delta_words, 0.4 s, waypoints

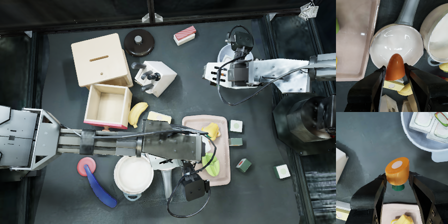R 160 629 262, -14 94 32, 98 19 -11, 30. L 14 625 46, -17 99 3, -93 -15 -33, 28. Camera 714, 1 97 24, 100 -1 0

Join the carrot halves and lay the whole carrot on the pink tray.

R left 17 up 9 near 26 tipnear 14 cw 10 tipright 3 close 30 L right 19 up 3 away 4 tipaway 16 ccw 3 tipright 8 close 28
